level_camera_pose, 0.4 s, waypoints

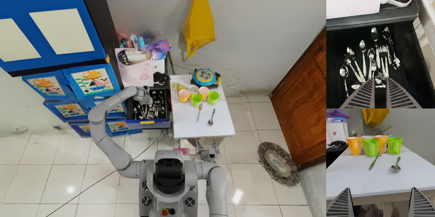R 277 1243 477, 4 36 93, 100 2 -5, 119. L -144 1272 822, 11 92 37, 99 -5 -16, 21. Camera 1290, -2 86 52, 100 2 0
R569811369504536593600502495119 L464818456511592537599495484021

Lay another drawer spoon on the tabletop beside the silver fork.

L436851460486594532599511509022
